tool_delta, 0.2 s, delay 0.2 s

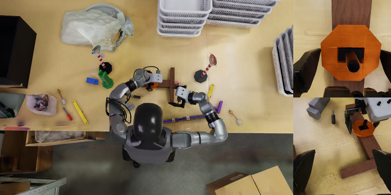R 137 1197 274, -79 57 22, 29 4 96, 81. L 31 1310 375, 35 94 -3, -6 0 -100, 81. Camera 1340, 0 98 22, 100 0 0

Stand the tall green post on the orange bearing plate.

R500500500500500500501 L499508447505503495501
